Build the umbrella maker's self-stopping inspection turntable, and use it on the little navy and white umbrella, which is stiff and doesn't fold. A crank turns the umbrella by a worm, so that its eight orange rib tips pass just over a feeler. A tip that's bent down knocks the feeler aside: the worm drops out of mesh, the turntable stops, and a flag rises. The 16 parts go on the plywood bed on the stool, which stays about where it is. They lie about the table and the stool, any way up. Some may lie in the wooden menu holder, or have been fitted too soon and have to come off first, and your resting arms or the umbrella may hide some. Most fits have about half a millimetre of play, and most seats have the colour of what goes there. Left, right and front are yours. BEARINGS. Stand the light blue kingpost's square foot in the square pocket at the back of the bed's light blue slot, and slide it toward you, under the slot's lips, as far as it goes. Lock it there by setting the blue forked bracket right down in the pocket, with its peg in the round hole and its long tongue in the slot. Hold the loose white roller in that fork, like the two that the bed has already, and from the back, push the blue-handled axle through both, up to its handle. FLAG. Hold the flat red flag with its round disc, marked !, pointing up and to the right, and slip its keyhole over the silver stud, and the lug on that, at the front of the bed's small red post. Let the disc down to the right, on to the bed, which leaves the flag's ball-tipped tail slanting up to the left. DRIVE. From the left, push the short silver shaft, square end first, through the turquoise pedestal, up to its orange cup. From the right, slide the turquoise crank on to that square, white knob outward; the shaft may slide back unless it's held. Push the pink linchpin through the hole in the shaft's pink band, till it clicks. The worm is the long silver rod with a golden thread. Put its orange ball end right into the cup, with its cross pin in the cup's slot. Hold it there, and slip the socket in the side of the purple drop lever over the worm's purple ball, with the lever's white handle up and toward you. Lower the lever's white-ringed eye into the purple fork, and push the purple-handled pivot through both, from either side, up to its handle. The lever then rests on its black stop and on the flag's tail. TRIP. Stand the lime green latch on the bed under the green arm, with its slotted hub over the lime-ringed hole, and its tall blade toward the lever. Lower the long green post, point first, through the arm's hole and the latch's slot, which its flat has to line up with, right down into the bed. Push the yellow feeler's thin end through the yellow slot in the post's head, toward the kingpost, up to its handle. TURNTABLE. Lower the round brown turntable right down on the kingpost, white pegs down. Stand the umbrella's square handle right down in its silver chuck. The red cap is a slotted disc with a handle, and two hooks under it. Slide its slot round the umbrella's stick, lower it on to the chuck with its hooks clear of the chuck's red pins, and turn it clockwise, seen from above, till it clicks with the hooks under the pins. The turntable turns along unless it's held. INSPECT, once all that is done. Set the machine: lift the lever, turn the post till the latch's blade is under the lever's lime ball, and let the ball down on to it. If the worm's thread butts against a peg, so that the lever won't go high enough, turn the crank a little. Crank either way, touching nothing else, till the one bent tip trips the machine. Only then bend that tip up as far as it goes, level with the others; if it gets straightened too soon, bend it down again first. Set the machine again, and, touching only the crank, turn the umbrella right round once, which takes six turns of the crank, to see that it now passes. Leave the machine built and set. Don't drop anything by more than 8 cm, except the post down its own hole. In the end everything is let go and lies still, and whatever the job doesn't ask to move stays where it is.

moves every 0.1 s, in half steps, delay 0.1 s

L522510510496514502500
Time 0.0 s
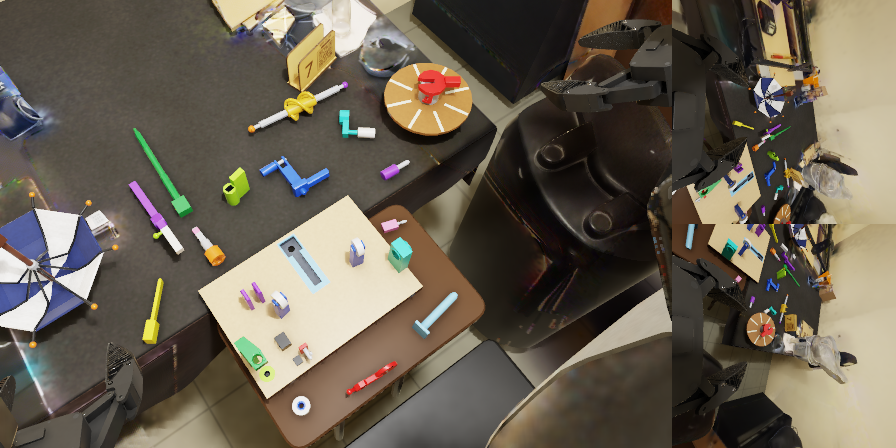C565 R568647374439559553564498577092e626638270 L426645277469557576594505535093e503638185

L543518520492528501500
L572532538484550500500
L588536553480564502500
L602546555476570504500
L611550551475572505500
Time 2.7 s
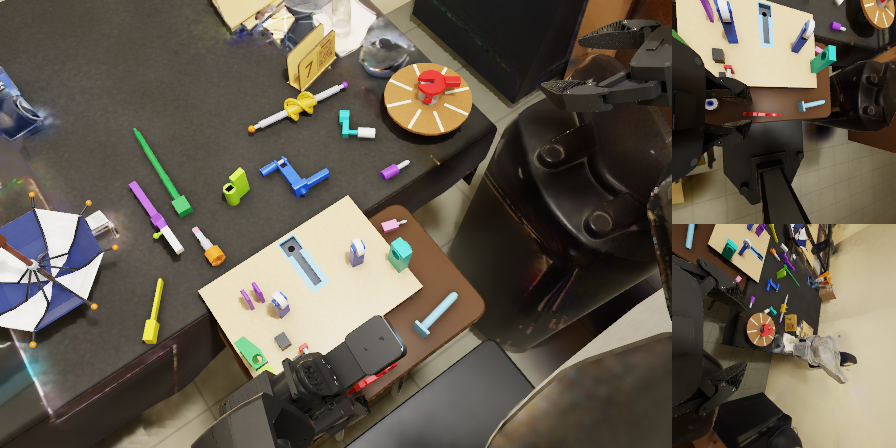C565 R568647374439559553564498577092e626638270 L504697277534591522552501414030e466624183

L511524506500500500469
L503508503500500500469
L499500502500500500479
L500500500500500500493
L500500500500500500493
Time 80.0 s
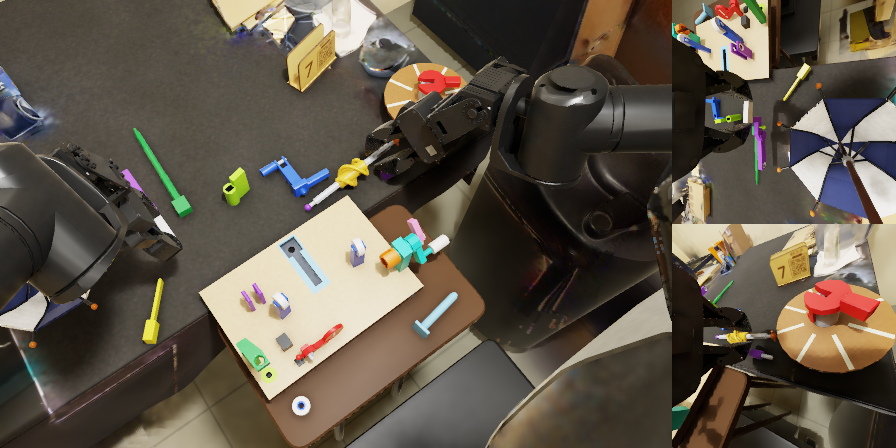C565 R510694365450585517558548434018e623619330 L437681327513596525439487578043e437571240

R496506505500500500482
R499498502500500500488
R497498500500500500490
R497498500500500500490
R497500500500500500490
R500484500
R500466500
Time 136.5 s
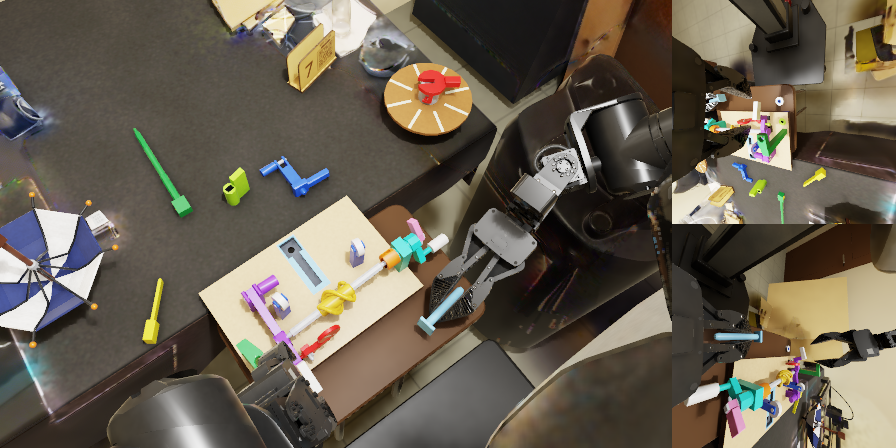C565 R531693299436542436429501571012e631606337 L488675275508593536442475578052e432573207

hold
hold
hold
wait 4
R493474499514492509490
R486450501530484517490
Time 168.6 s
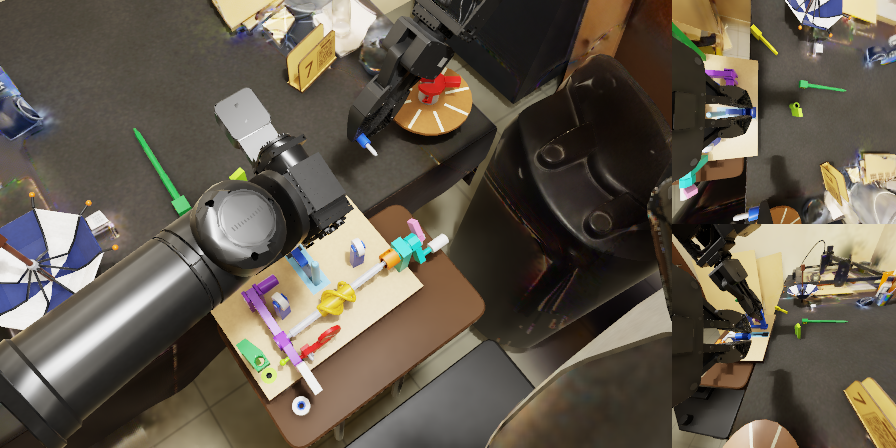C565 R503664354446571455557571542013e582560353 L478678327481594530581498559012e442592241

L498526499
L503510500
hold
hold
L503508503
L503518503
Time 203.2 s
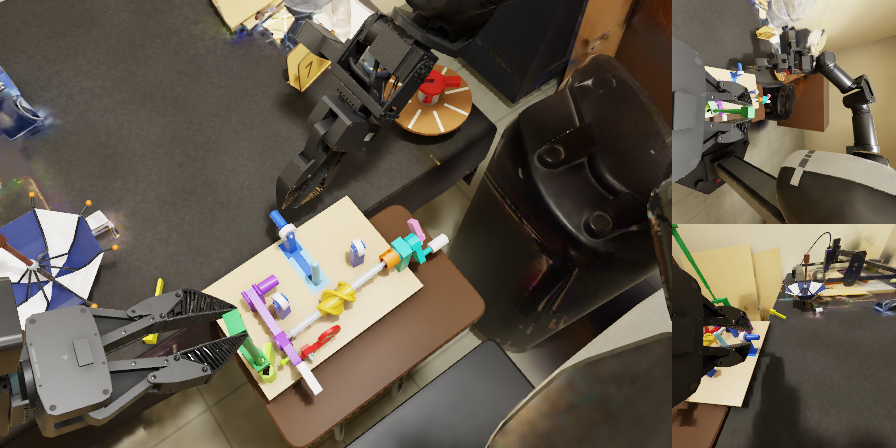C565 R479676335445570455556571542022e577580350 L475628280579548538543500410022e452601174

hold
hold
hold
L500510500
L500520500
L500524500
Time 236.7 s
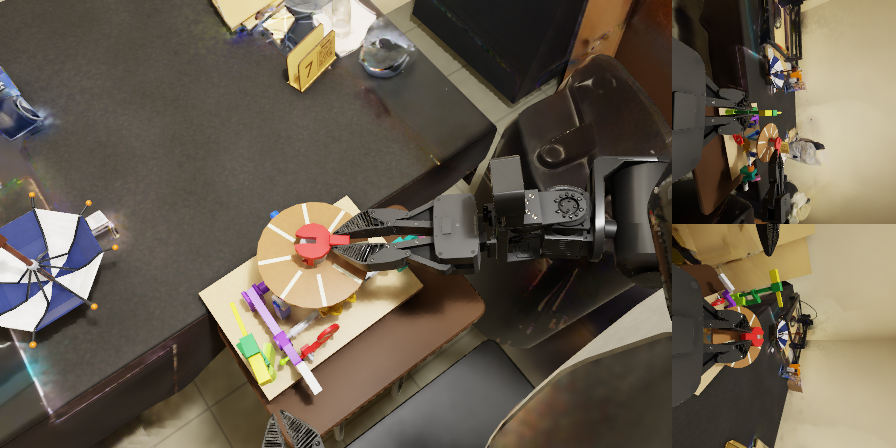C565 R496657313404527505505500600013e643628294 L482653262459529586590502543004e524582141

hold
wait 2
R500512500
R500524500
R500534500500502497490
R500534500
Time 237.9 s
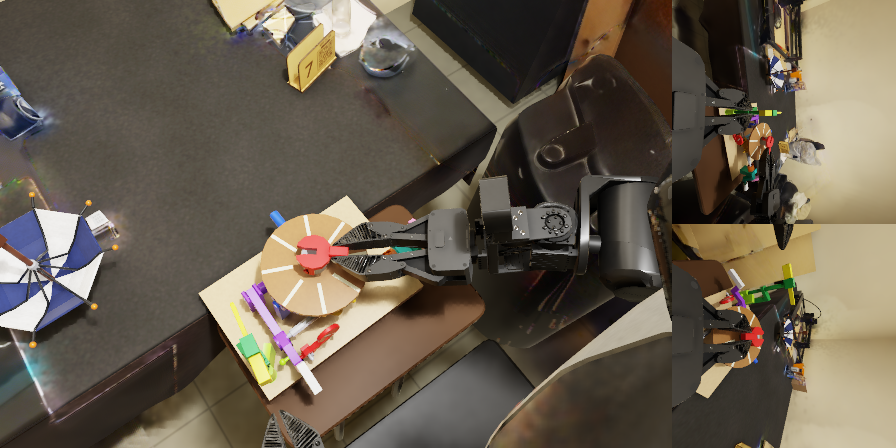C565 R495666313404527506506500600013e641629292 L482653262459529586590502543004e523582140

hold
L476492501503508497500
L453484501503516493500
L442482517508538491500
L445488533510554488500
L445494546511566493500
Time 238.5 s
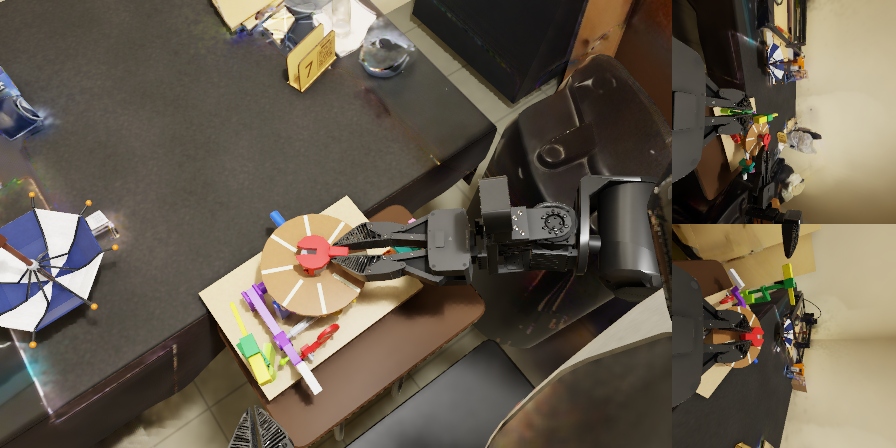C565 R495666313404527506506500600013e641629292 L474651264478528594596490525004e508582140

L452500553512574494500
L457508556510574500500e343558566
L463514555509572505500e357558588
L473512550505560507500
L478512544502550510500
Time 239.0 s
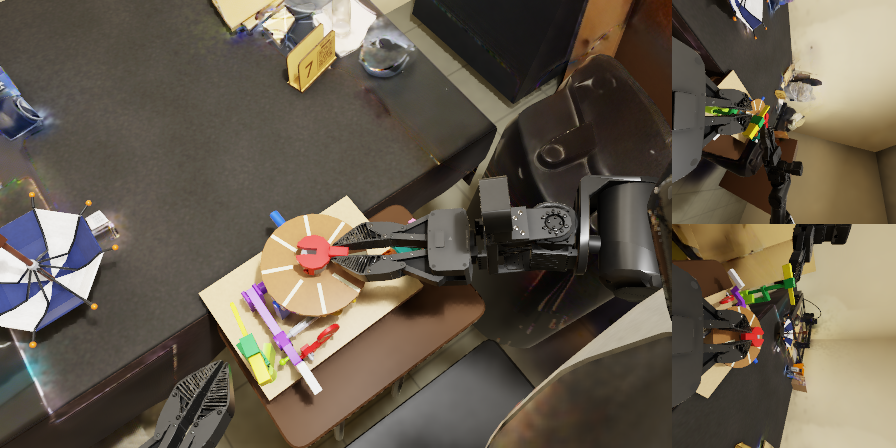C565 R495666313404527506506500600013e641629292 L466652276540519589591486462004e470593153

L488512537501544511500
L489514535501540511500
L493514538499542514500
L492514545497544516500
L493514556498548522500
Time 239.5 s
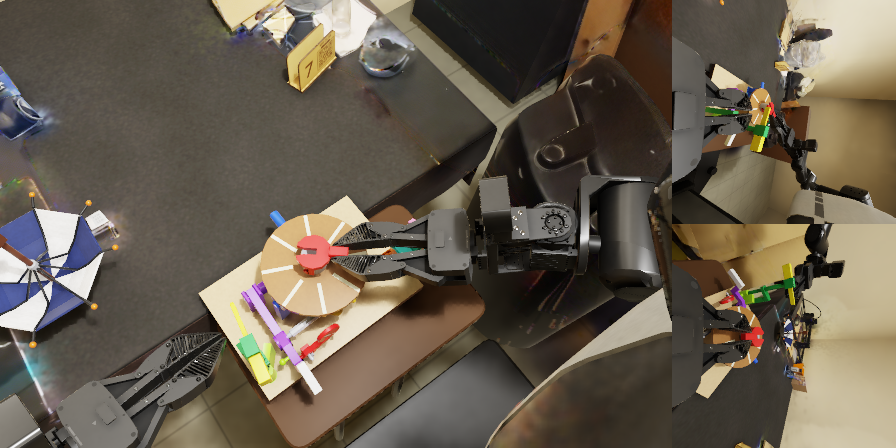C565 R495666313404527506506500600013e641629292 L465657284571526565569493428004e454603174

L497516564496550527500
L510524577491552536500
L522534587489554542500
L545534578492538532500
L558534565495522522500
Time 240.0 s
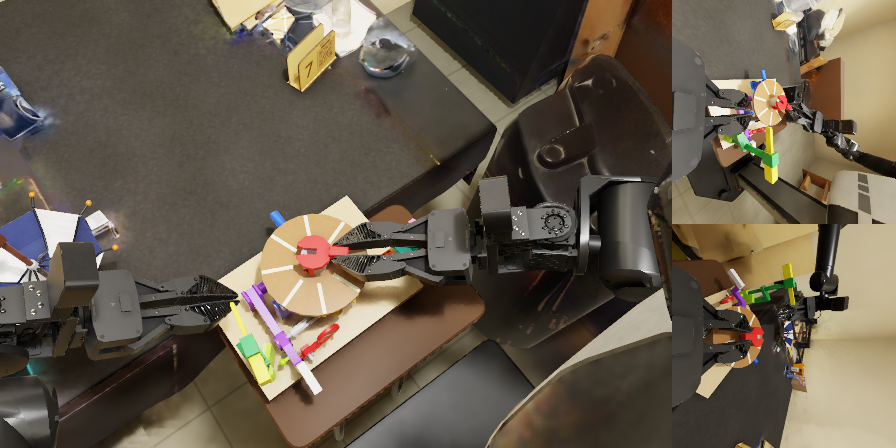C565 R495666313404527506506500600013e641629292 L468666299580554526531500405004e449615203

L555534534497510513500
L549524522
L525520505
L511516499
L500512500
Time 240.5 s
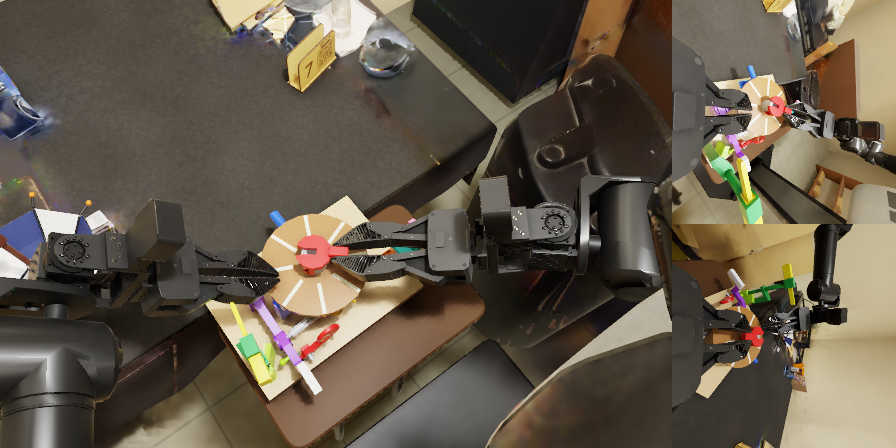C565 R495666313404527506506500600013e641629292 L478673306577560520524501403004e451618212

L500514500e495494506
L501514498e493494505
L497514497
L498508499
L498508499
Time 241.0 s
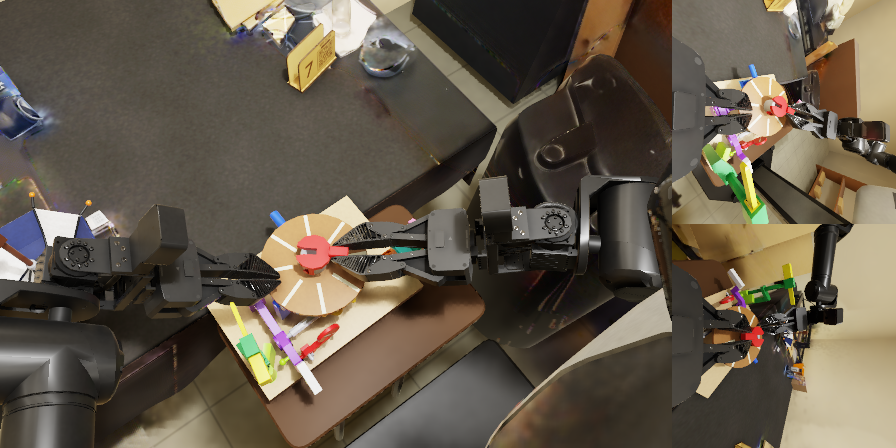C565 R495666313404527506506500600013e641629292 L478675307577560520524501403004e451618213

L500508497
L500508497
L501508496
L501508496
L500506497
L501506496
L501508496
L501508496
L500506497
L500506497
L501508496
R500502503499484502490 L501508496
R501502508500468503490 L501506496
R500502510502460501490 L500506497
R497502510500460500490 L500508497
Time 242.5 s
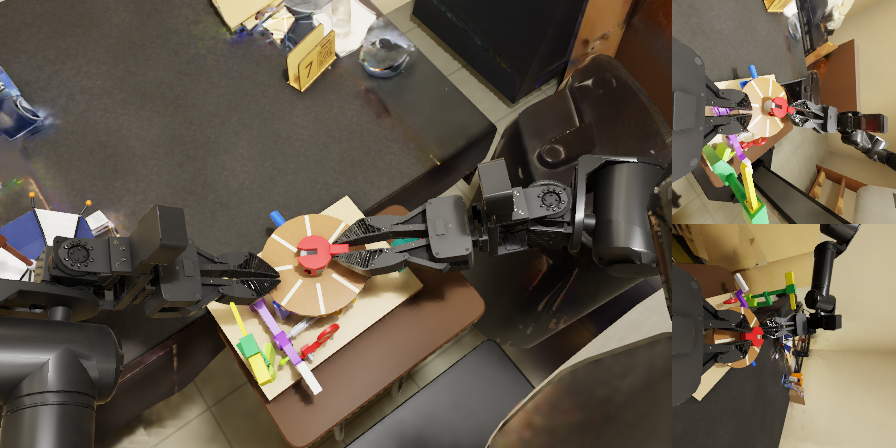C565 R496666314404526491491500600013e640628298 L478675307577560520524502403004e451618213

R496502512500460500490 L500508497
R496502512501460498490 L501506496
R497504510501460498490 L501506496
R494504511501460498490 L501508496
R492504509498464499490 L500508497
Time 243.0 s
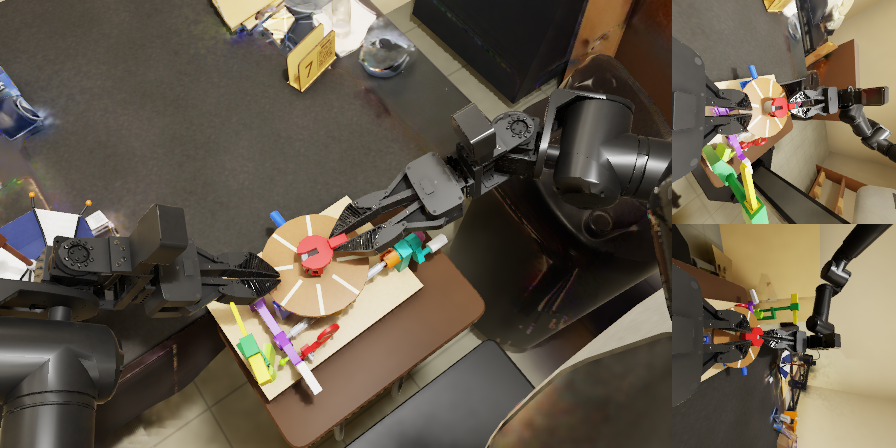C565 R495666316414526457455499589013e630628312 L478675307577560520524502403004e451618213

R492504509498466499490e431508531 L500508497
R495504506498480499490 L499506494
R495504503 L499508494
L501508496
L501506496
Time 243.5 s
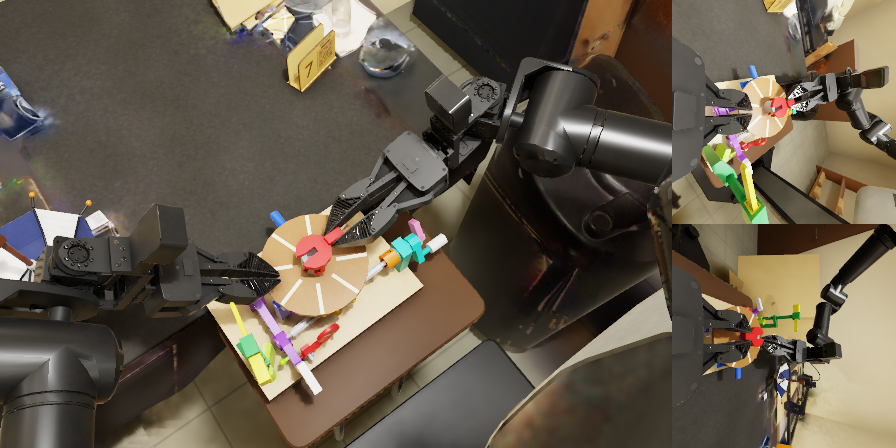C565 R494666317423526441439500579013e619629318 L478675307577560520524502403004e451618213

L499506494
L499506494
L501506496
L501506496
L501506496
L501506496
L501506496
L501506496
L501506496
R500488500 L501506496
R500476500501500498490 L501506496
R500464500 L499506494
R499458502 L499508494
R517474514 L499508494
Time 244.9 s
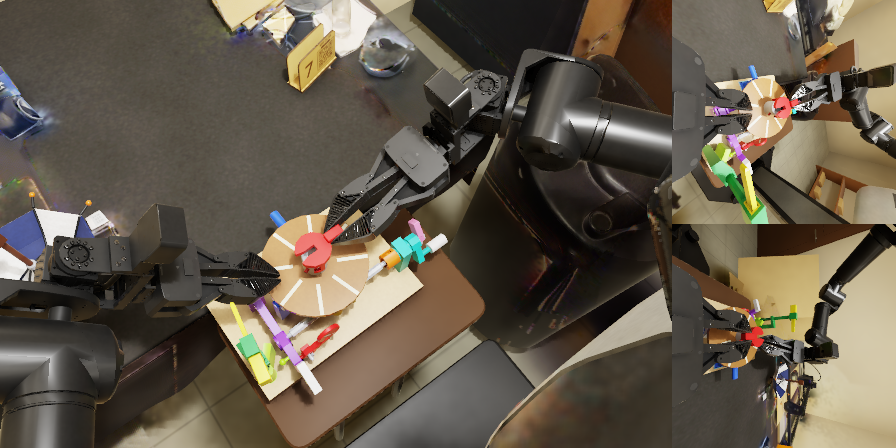C565 R494663317424527441439501579013e621628319 L478675307577560520524502403004e451618213

R535484526502502501490 L499508494
R557498544501506498490 L501506496
R568500550 L501506496
R568504550500504500490e539488490 L501506496
R559506548500506500490e532492490 L501506496
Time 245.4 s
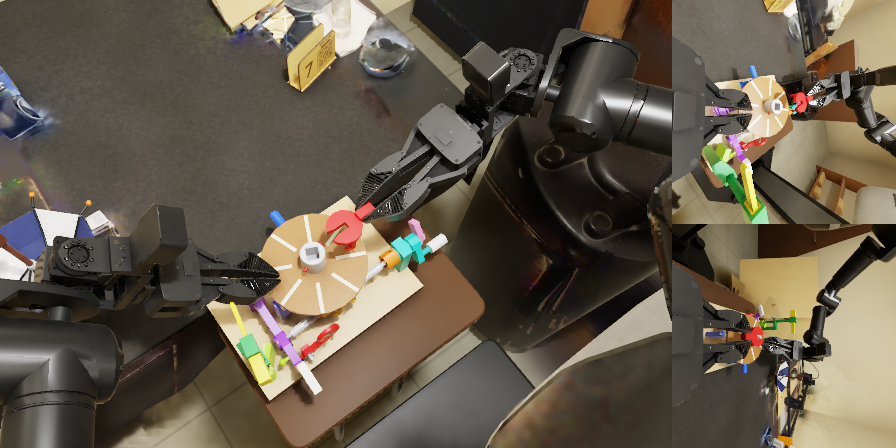C565 R506660324423527442440501580013e628624320 L478675307577560520524502403004e451618213

R547506538 L499506494
R537504530 L499506494
R519500518 L501506496
R508500509 L501506496
R502498504 L501506496
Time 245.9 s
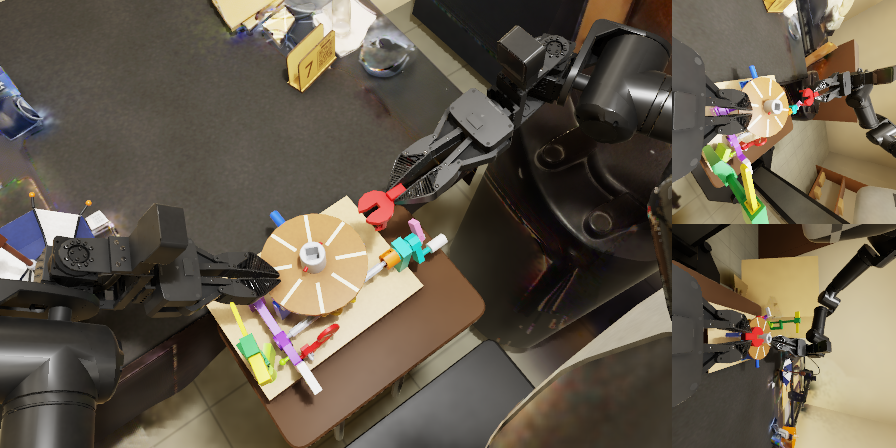C565 R515661330422527443441501581013e633622319 L478675307577560520524502403004e451618213

R502498504 L501506496
R502496504 L501506496
R502496504 L499506494
L499506494
L501506496
L501506496
L501506496
L501506496
L501506496
L499506494
L486488489
L473468483
L438460478508506525500
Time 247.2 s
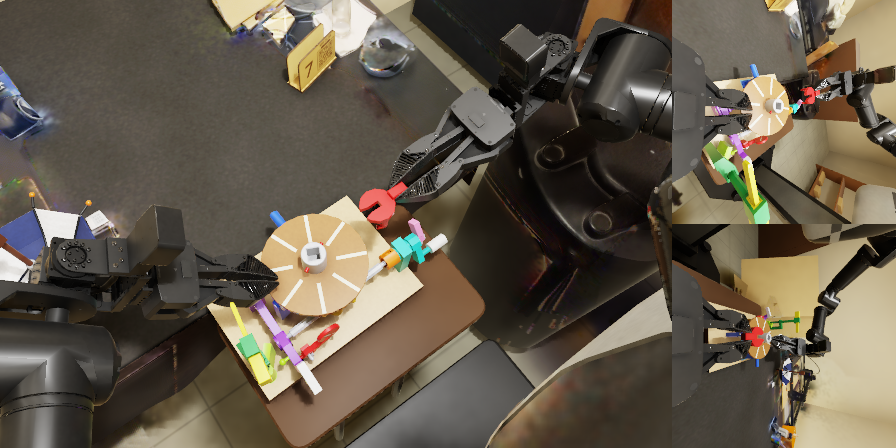C565 R515661331422527444442501581013e633622319 L476674305577560519524500403004e450617212

L411460477519512549500
L405470484525516561500
L412482491527520565500
L424488495528524564500
L425490494526524563500
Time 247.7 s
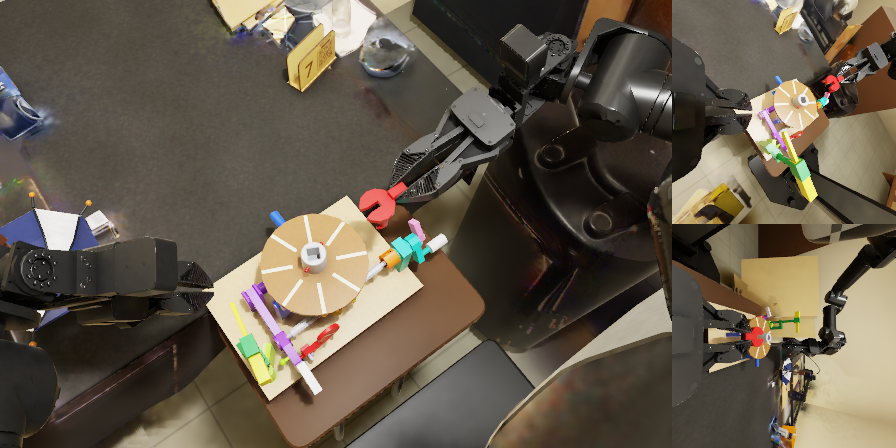C565 R515661331422527444442501581013e633622319 L455670301544586525505525403004e443606201

L430494495525524564525
L431492496525524564525
L436492497524522563519
L436496497522520564507
L442498499519518562500
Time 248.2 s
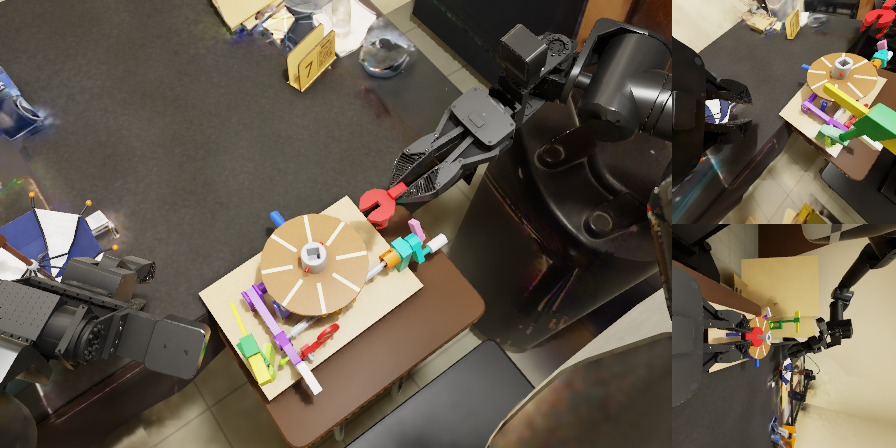C565 R515661331422527444442501581013e633622319 L434669302495590542466538414027e441596190

L448500497516514559500
L452502499514508555500
L458506497512506551500
L460506501514502550500
L462508503512496548500e527558499
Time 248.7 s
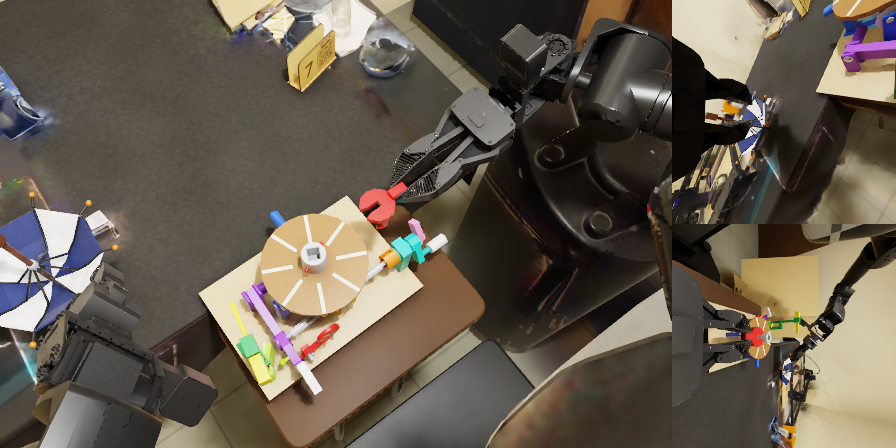C565 R515661331422527444442501581013e633622319 L418667302454568557441524423028e444596184

L459512503509490549500e535576511
L456514503511484547500
L453516513511478547500
L451520519508474548500
L457518527505482529500
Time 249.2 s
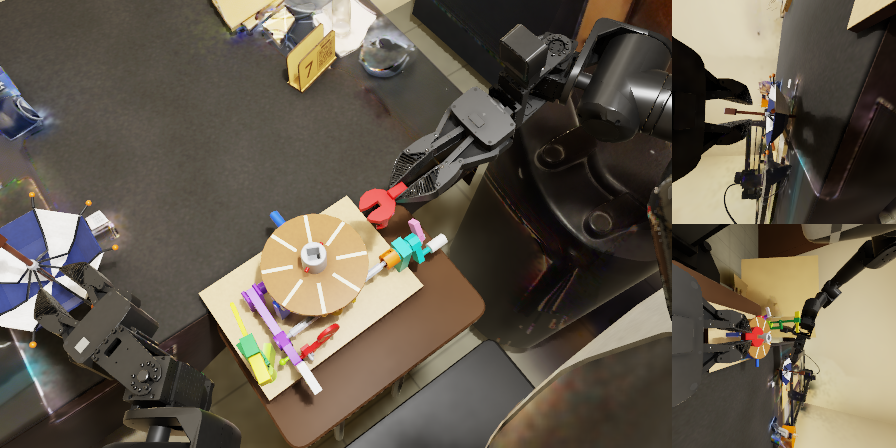C565 R515661331422527444442501581013e633622319 L405668304422532554444503417028e452614189

L465518528502490510500
L475502518503494503500
L491498508
L496494502
L496494502
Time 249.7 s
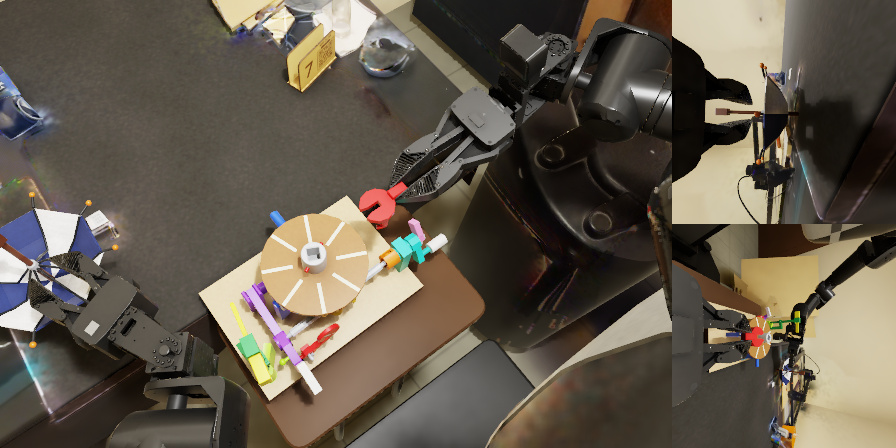C565 R515661331422527444442501581013e633622319 L400672309416524549449500414028e458623198

L496494502
L496494502
L497496500
hold
hold
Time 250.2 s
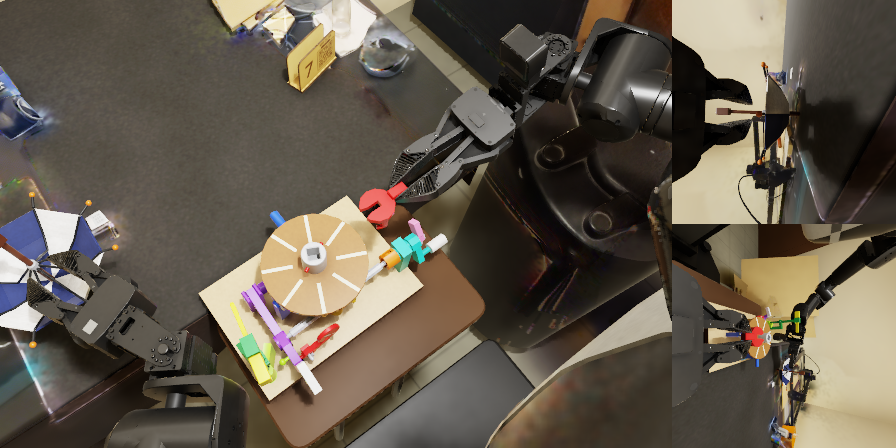C565 R515661331422527444442501581013e633622319 L400671309416524549450500414028e458623198

hold
L487502507
L475506515
L464510519
L464512519497500500500
L468510518
L473506514
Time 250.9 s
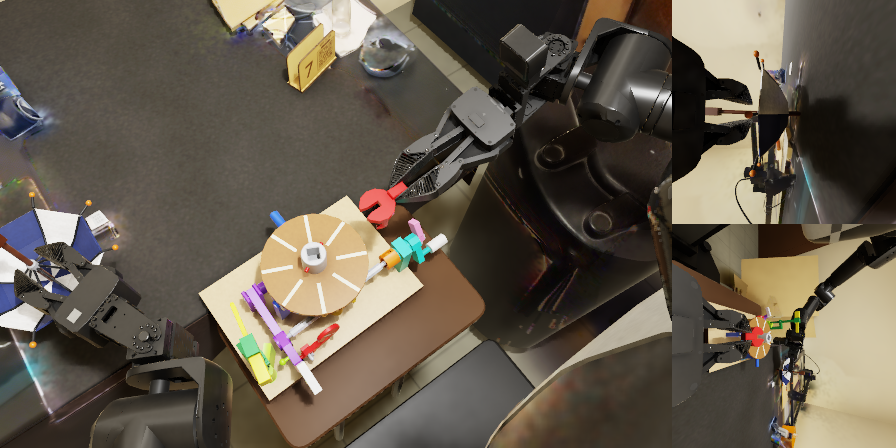C565 R515661331422527444442501581013e633622319 L393673313416524549449500414028e457624202

L485504509500500500472
L494502501500500500472
L500502500500500500481
L500502500500500500493
L500502500500500500493
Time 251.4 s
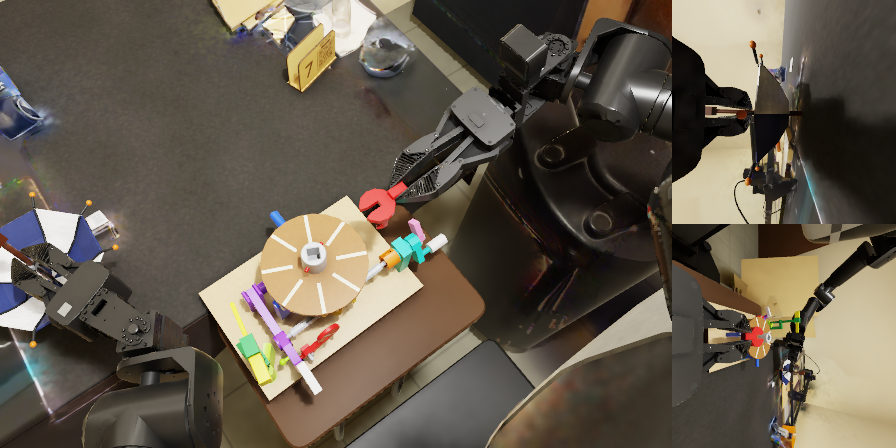C565 R515661331422527444442501581013e633622319 L390673314416524549450500414008e457624204

L500502500500500500493
L500486500
L500468500
L500454500
L497450500
L499466502
L497484500
